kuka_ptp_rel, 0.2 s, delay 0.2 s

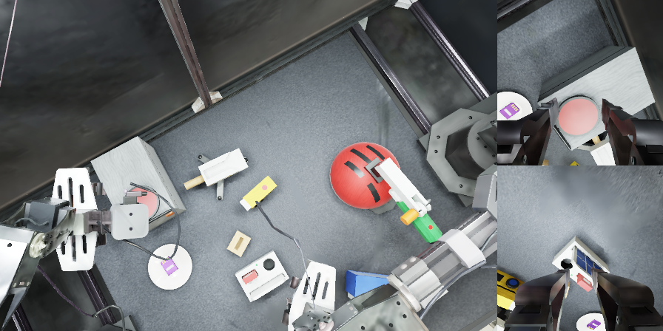R joints 5 33 -28 -4 83 -127, -26 51 127, 6 5 -100, -70 72 -1, 23. L joints 50 -9 20 8 68 74, 285 269 185, 20 -3 -98, 86 -48 18, 44. Camera 131 52 753, 15 -8 -99, -51 -86 0

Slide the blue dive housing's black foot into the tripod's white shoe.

R: PTP_REL {A1 0.20, A2 -2.02, A3 2.78, A4 1.87, A5 -0.40, A6 8.21}
R: GRIP(23.7)
L: PTP_REL {A1 -2.90, A2 0.57, A3 0.27, A4 3.29, A5 -0.40, A6 2.77}
L: GRIP(36.3)
